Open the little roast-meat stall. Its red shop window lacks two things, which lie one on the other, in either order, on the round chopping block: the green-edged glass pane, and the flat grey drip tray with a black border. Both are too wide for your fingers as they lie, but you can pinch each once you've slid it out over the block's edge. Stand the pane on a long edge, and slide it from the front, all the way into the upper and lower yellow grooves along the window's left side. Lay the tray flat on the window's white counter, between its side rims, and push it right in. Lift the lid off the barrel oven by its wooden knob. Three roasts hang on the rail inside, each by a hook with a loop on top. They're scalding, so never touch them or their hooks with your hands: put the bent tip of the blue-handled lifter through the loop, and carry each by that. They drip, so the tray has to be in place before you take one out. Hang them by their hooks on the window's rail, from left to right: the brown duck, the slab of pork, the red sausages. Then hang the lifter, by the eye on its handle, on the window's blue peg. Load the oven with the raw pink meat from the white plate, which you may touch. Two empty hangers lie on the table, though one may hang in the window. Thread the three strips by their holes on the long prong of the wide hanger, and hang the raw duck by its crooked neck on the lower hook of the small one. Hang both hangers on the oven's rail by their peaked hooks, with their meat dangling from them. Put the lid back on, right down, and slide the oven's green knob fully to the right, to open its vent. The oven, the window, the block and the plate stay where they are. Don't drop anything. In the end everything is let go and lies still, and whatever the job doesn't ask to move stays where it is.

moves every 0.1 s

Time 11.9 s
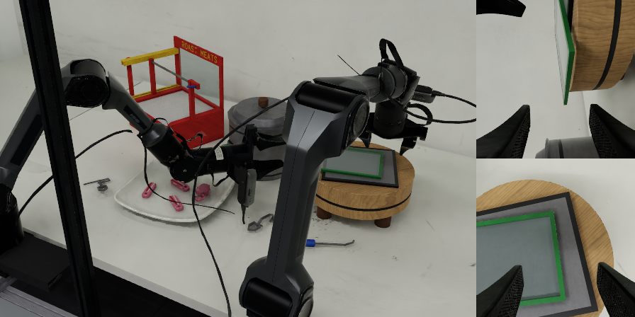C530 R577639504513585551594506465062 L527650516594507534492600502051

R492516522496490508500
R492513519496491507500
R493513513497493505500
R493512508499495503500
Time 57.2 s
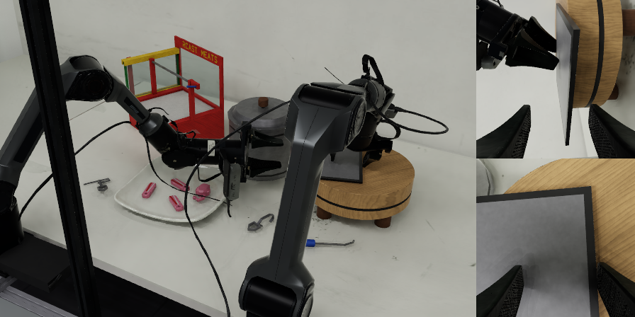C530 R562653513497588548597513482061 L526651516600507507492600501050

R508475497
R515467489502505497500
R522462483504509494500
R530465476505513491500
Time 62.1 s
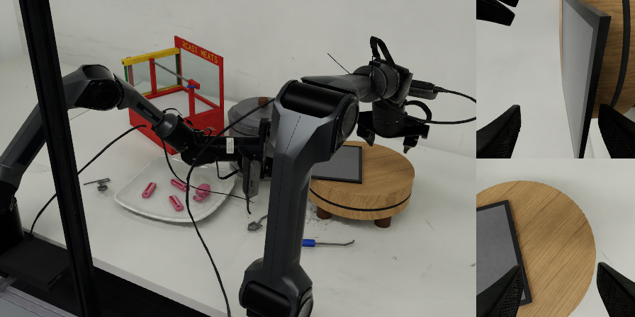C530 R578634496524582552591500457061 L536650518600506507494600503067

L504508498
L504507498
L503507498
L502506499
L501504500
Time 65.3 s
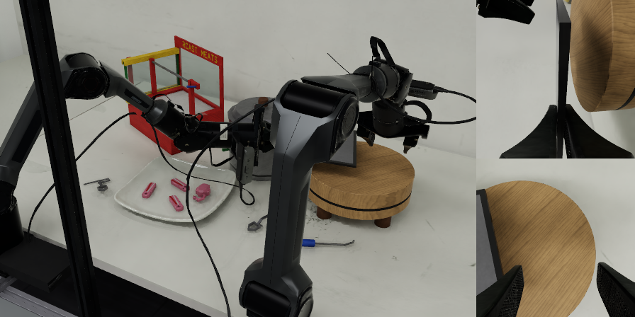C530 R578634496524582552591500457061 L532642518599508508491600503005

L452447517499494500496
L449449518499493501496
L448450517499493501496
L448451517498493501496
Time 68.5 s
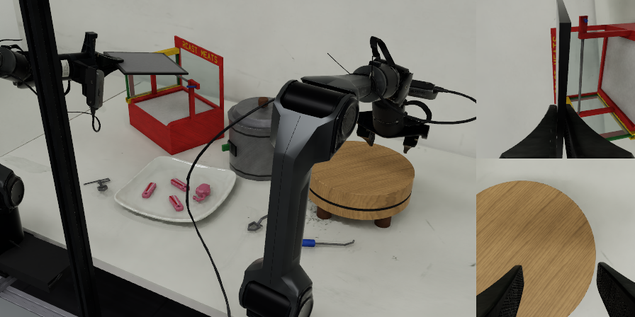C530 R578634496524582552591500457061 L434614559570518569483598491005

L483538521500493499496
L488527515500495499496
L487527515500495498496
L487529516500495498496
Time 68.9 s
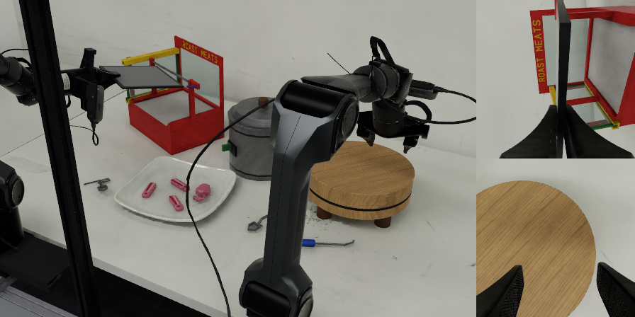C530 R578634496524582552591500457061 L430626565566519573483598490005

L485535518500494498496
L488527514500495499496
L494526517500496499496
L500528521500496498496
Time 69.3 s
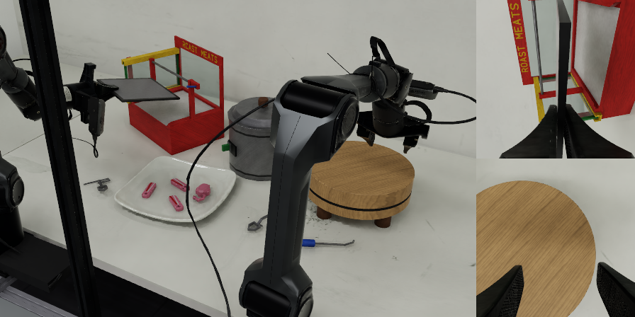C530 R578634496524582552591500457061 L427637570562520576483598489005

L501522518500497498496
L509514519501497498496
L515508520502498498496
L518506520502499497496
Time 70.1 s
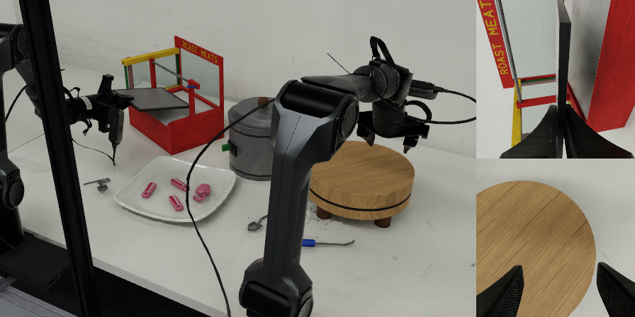C530 R578634496524582552591500457061 L434646579559520578483598488005

L509499508
L508499508
L508500508
L507500508
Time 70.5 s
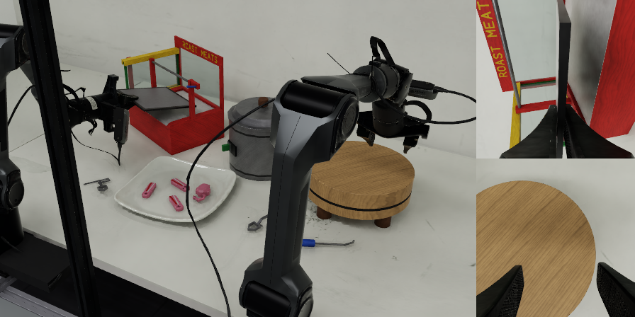C530 R578634496524582552591500457061 L437647581560519578484598489005

L506500506
L503499504
L502499503
L501499502
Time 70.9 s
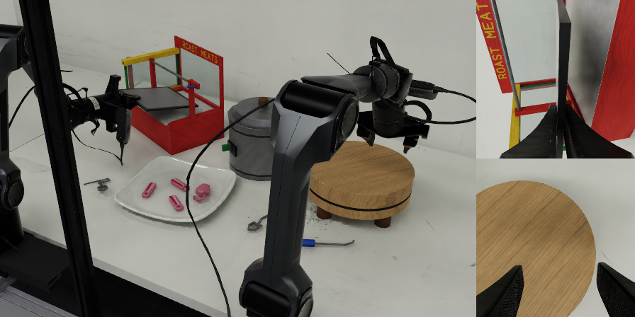C530 R578634496524582552591500457061 L438647582560519578484598489005

L501499502
L501498502
L501498502
L500498501
hold
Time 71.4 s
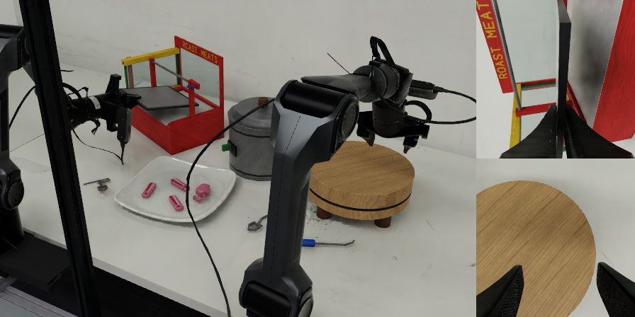C530 R578634496524582552591500457061 L438647583560518578484598489005

hold
hold
R491499512502498500500 L504503504
R482497524504495500500 L507507507
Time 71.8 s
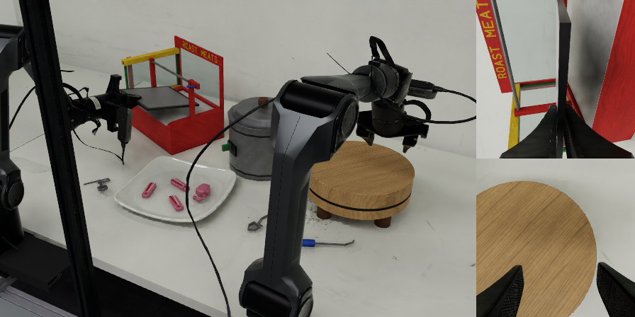C530 R576634497524582553591500459061 L438648583560518578485598488005

R475496533506493499500 L510509510
R481498528506495499500 L508506507
R480499529506495499500 L507505506
R477498532506495500500 L506506505
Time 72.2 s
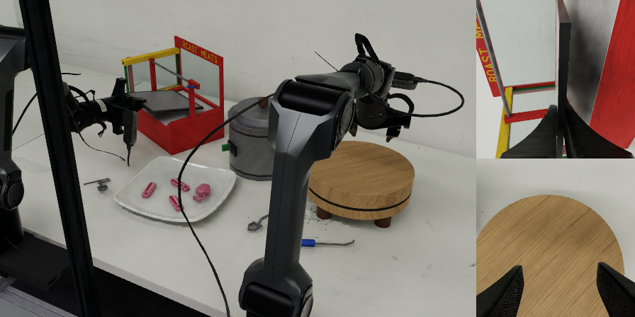C530 R569632506521579558594500466061 L441651586559519578485598487005

R473498536507494500500 L507508506
R470497536507494499500 L505505504501500500526
R469497535508494499500 L503501502501500500526
R469497534507494499500 L501499500501500500518
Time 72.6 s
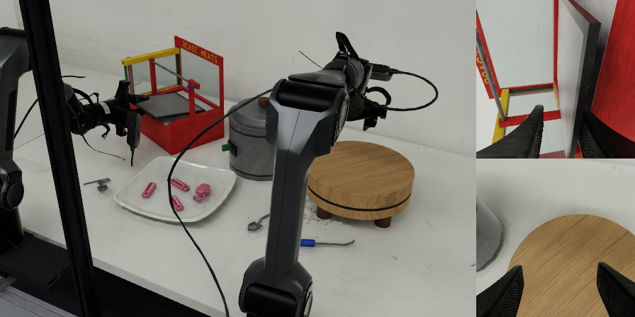C530 R559631516517574565596502473061 L442652587559518578486598488029

R468497533507493499500
R467497532507493498500
R467497531507493498500
R466497530507494499500
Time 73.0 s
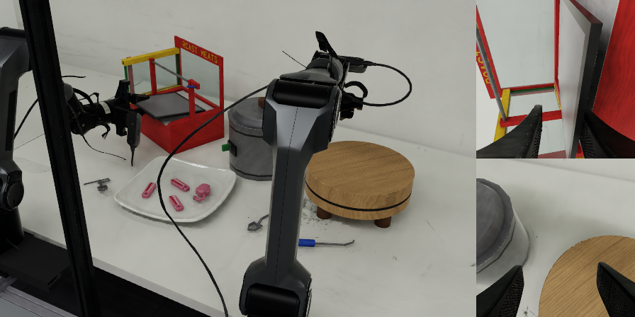C530 R548630526512570570598502481061 L442652587559518578486598488030

R464497529507494499500
R464497528507494499500
R463497526507494499493 L500501499500500501540
R462496525507493499493 L500501499500500500540
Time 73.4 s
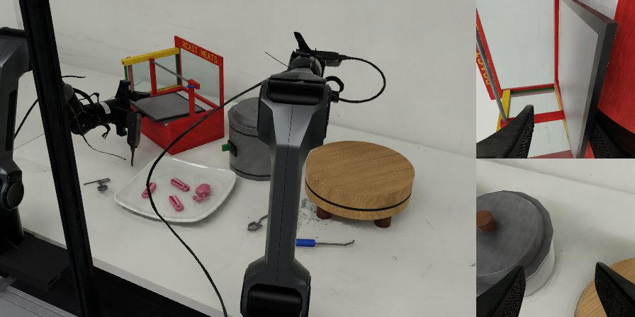C530 R537629533508566575599502488058 L442652587560518578486598489044

R462496524507494499500 L500501500499500500533
R462497523507494498492 L499501500499500500514
R464497522507495499492 L499501500499500500505
R469498519506495499495
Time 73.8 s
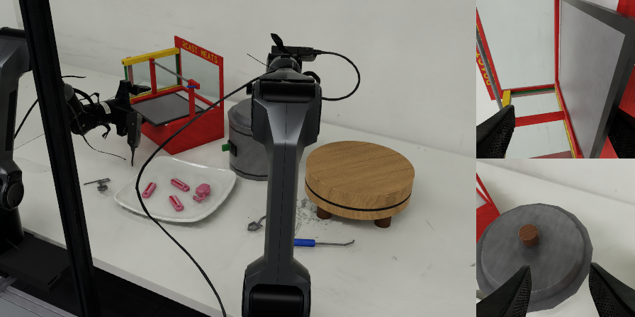C530 R523628540503561579600501496047 L443652587560518578486598489078

R475498516505496499500
R483499512504497500500
R489502512503498500500
R493505513
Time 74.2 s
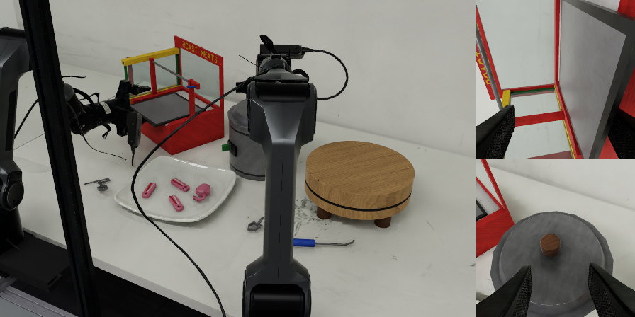C530 R518628543501558581600500499047 L443652587560518578486598488078

R494506514
R494506513
R495505512
R495505511
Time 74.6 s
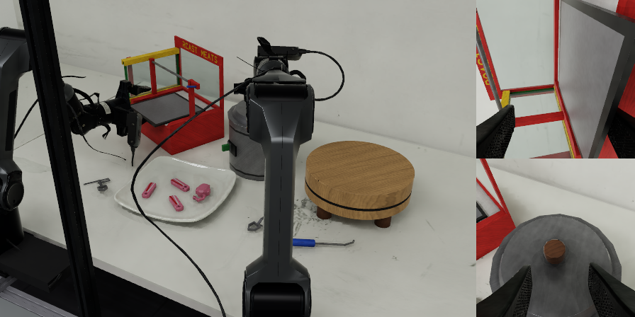C530 R517630546501558581600500499047 L443652587560518578486598488078

R495505511
R495504510
R496503508
R497502505
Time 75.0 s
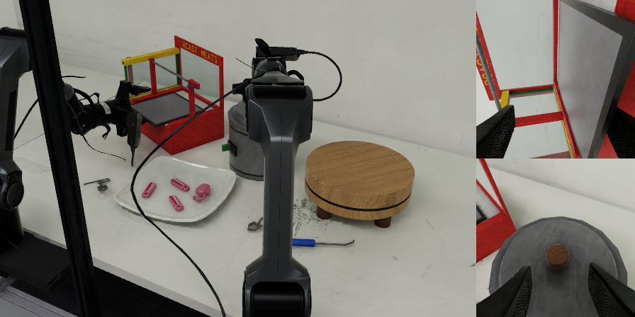C530 R517630549501558581600500499047 L443652587560518578486598488078

R498502504
R498501503
R498501503
R498502503
R498501503
R498500502
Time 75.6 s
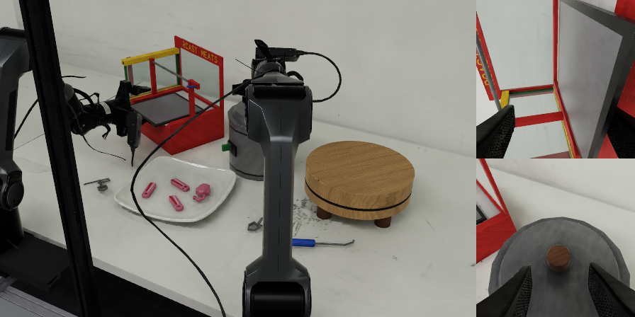C530 R516631549501558582600500499047 L443652587560518578486598488078

hold
hold
hold
hold
R502505506501500500500 L491501488499500499500
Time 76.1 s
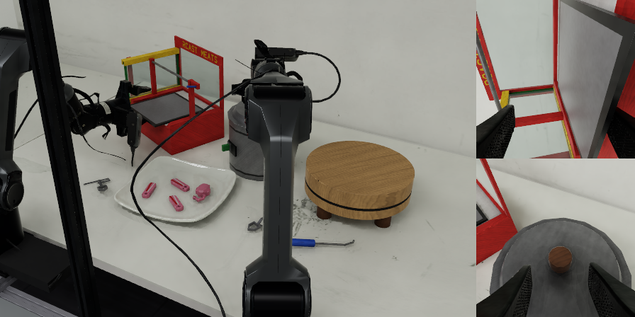C530 R516631549500557582600500499047 L443652587560518578486598488078

R504510513 L481503477498499498500
R505510512 L482503478
R504512511 L486500485496498493494
R504511511 L490498491494496488494
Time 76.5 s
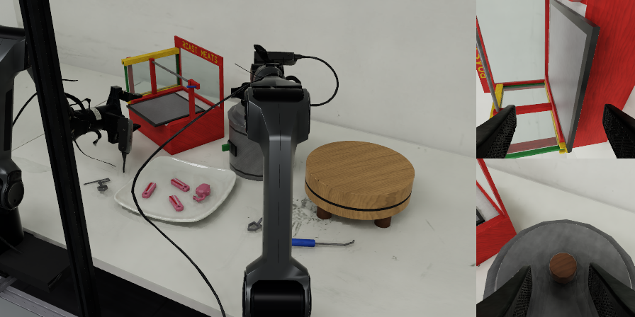C530 R516634553500557582600500500047 L438655581559521578487598483075

R504509511 L492498494491495483490
R504507510 L493500495489495482493
R505504506499500499483 L493500498488494481490
R505501503499500499483 L493501499488493480493
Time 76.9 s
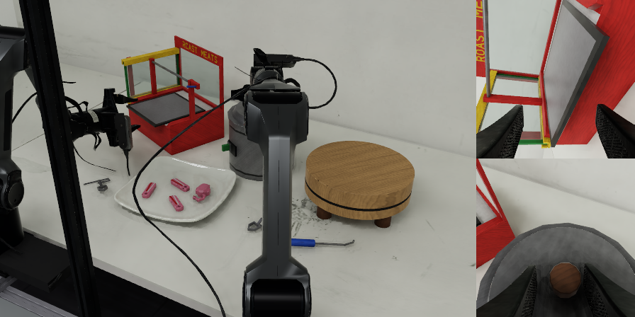C530 R516637557500556583600500500035 L436655579559521578507595469061

R505501500499500500491 L493501499488493480490
R505503498 L493502499487493480493
R504503498498500500470 L494504499486494480490
R504503498498501500470 L494505499486493480493
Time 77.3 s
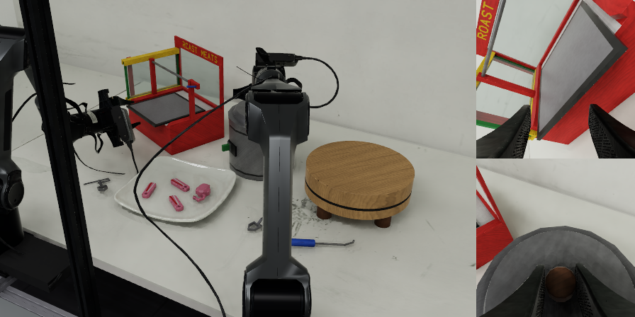C530 R517636557500556583600500500024 L435655579558521579528586457048

R502503498498500500476 L494505500486493479490
R501503498498500500476 L494506500486493480493
R500503498499500500476 L495507500486493480490
R500503498 L494508499486493480493
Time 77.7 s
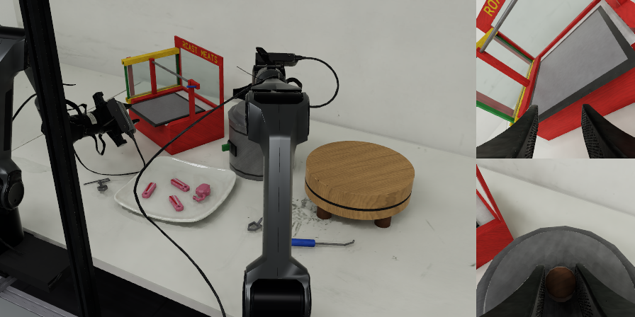C530 R517636557500556583600500500024 L434656579556521580548571448035

R500492498 L494508499486493480490
R499481498 L495507499486494480493
R499472498 L495507499486494480490
R499465498502500500490 L495508499485493480493
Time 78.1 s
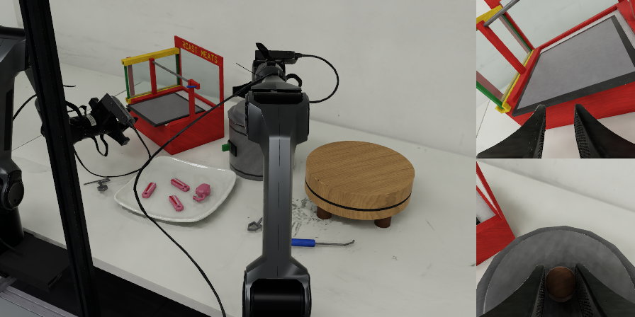C530 R517635556500560580600500500024 L433657579556522580564550442022

R507459496506502500490 L494509499485493480490
R516452494509503500490 L494509500485493481493
R527450490511505500490 L494509500487494483492
R536454485510507500490 L495508500489494486495
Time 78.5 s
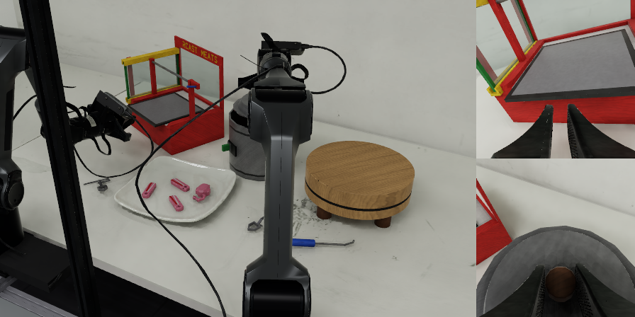C530 R522629553503560580600500497024 L432658579555523580575527440010

R540461482509508499490 L495509500490495487500
R529468488508506499490 L495507500493496491500
R528472486508506499490 L496507500493496492500
R530473484509507500490 L497506500493496491500
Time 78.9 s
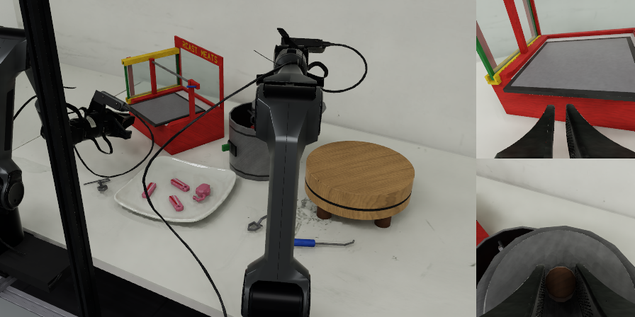C530 R532626546508561579599500490024 L432659579555523580580514442009

R534474480509507499490 L497507500492496490500
R529472487510506499490 L497507500493497492500
R529474486510506499490 L500507502495497494491
R530477483510507498490 L503506503496498496491
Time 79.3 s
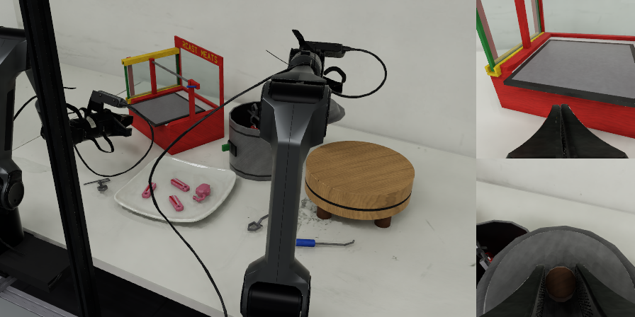C530 R542626539514561578598500482024 L432660579554524581582504443000

R533480479509508498490 L505506505496498496500
R526479485509506498490 L504504505497498497500
R527481484509506498490 L502504504498499498500
R528484481509507498490 L500504502
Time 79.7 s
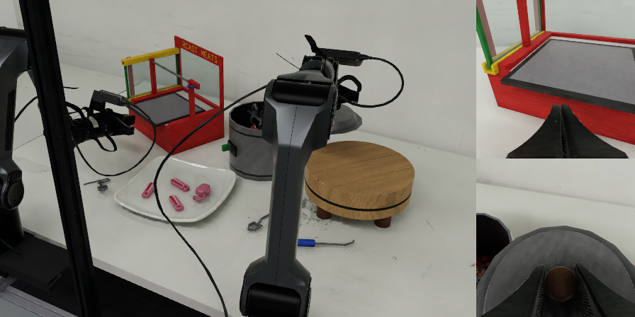C530 R551627532520561577597500475024 L433660580554524581583500444000

R531487477509508497490 L500504502
R525485483509506497490 L500504502
R523488484509506497490 L500504502
R523492482508506497490 L500503501
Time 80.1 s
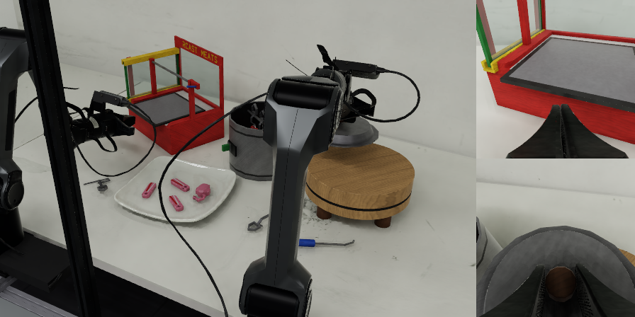C530 R558631523525561575595500468024 L433661580554524580583499444000

R526496479507507497490 L500502501
R521493485507506498490
R520496487508505498490
R518497489508505497490
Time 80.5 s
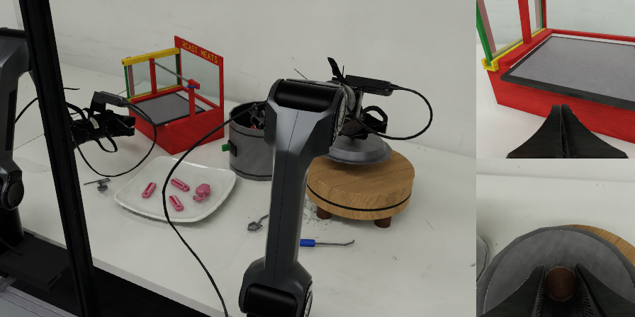C530 R564637516529563572593500462024 L433661581554525581583499445000

R518499489508505496490
R514493494508504496490
R510492499508502496490
R507492504509501496490
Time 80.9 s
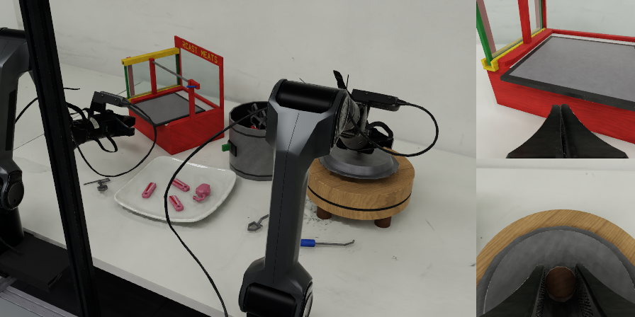C530 R567642512532563571591500459024 L433661581554525581583499445000

R505493505508501496490
R505494505507501496490
R505494505507501497490
R505496505506501497490
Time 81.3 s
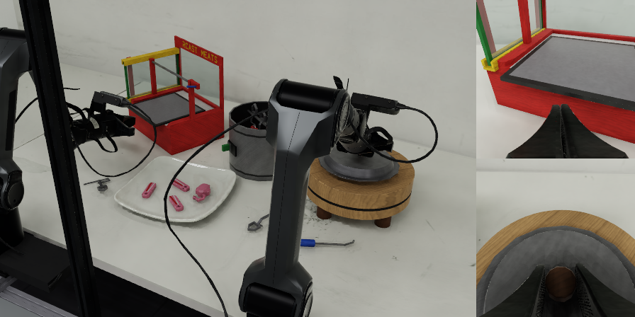C530 R568644512533561572591500458024 L433661581554525581583499445000

R504498505505501497490
R503500504505500498490
R502502503504500498490
R501502503503500498490
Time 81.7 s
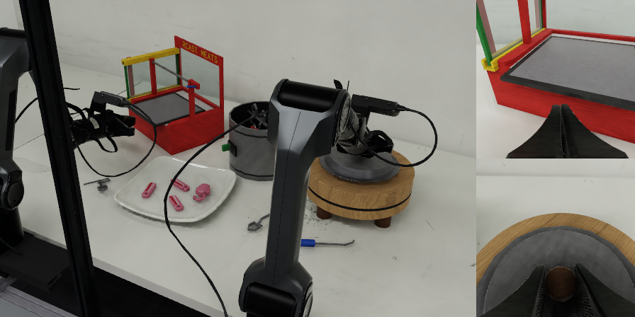C530 R568644513534558574591500458024 L433661581554525581583499445000

R501501502
R501501502
hold
hold
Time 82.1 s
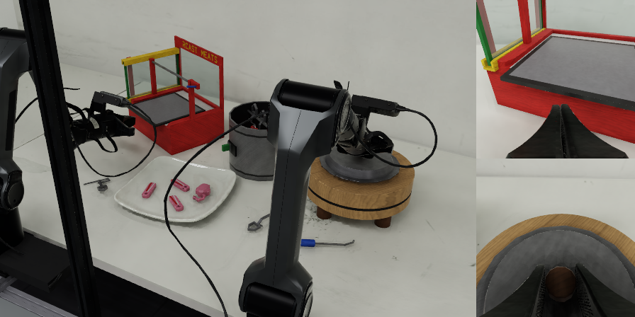C530 R568644513534558574591500458024 L433661581554525581583499445000

hold
hold
hold
hold
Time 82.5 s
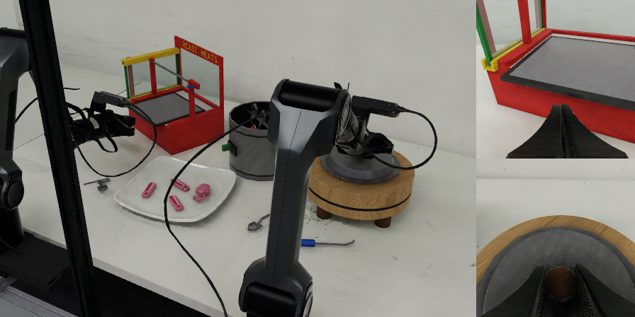C530 R569644513535556575591500458024 L433661581554525581583499445000

hold
hold
R499501499500500500522 L503499503
R499503499499500501522 L507498507501499501500
R499503499499500501518 L512498510
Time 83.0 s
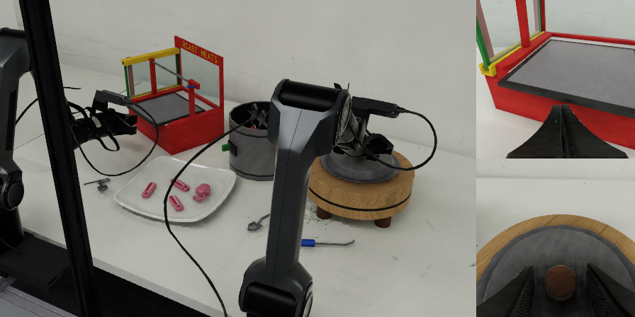C530 R569645513535556575591500458044 L434660582554523581583500445000

R499502499 L514500512
L514501512498499501500
L514501511496499502500
L511501508490499506500
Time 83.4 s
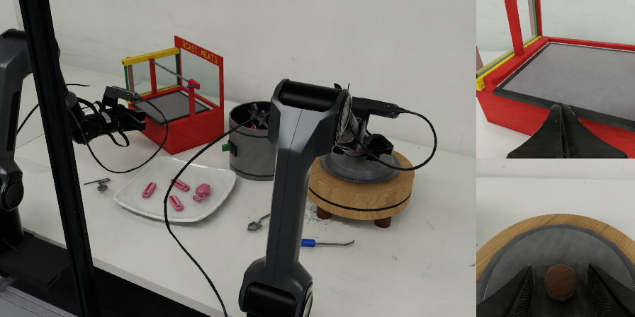C530 R569645513535556575591500458045 L439660586553526581584501445000

L509501506485500509500
R495493487497499500500 L507499504482500510500
R490485476494497498500 L507497503482500510500
R490484476494497498500 L505497500487500508500
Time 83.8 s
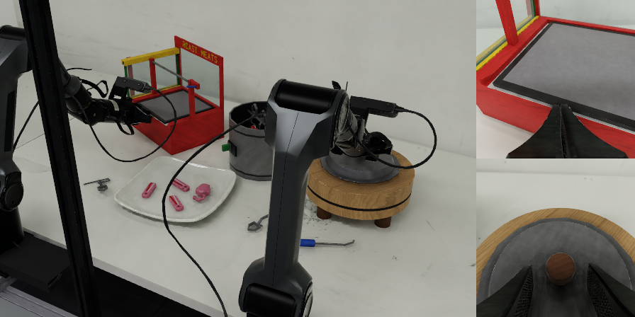C530 R567643509534559574591499459045 L441660588548545575584500446000

R488486479493495496500 L502498498492500505500
R487491481492492495500 L503498498497501502500
R485496481489489493500 L503498498
R485498483488488491500 L502498498
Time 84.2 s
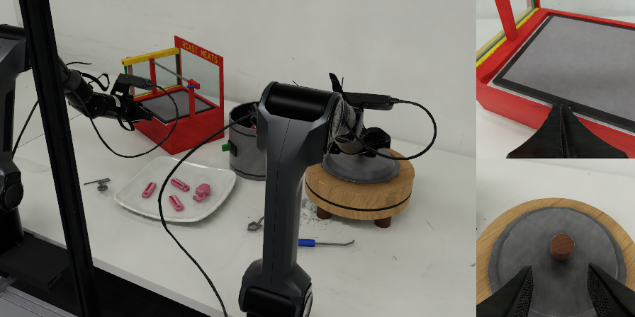C530 R564640504532563571594491466045 L441660588546549574585500447000

R486499486487487490500 L502498498
R486500487487486489500 L502498499
R487501487486484488500 L502499499
R487501488485483488500 L501499499
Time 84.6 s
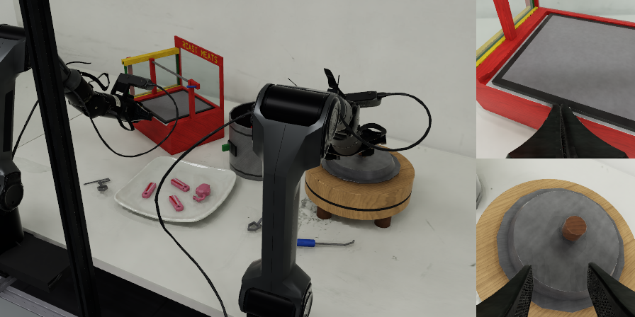C530 R559641499528570565596476484045 L441660588547550573584500446000

R486502488485482489500 L501498499
R487501488485482489500
R487499489486482489500
R488498490487482489500
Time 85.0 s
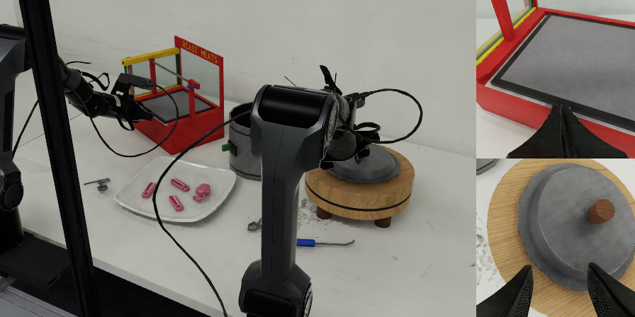C530 R555644495524578557594466508045 L442660588547550573584500446000

R488499490486481489500
R489500490486481489500
R489501489486480490500
R489502489487480490500
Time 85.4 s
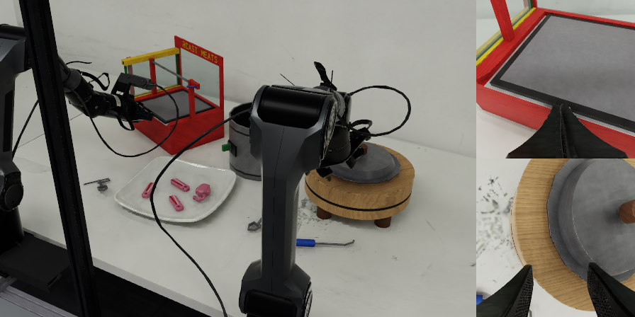C530 R551646491521585549585460533045 L442660588547550573584500446000

R489503489487480491500
R489503489487480491500
R489503489487480492500
R489503489487480492500
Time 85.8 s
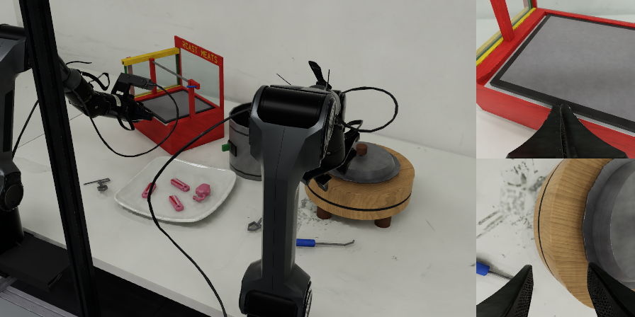C530 R548649487518590540572460557045 L442660588547550573584500446000

R490504489487480493500
R490505488486479493500
R490507488486479494500
R490509487486479494500
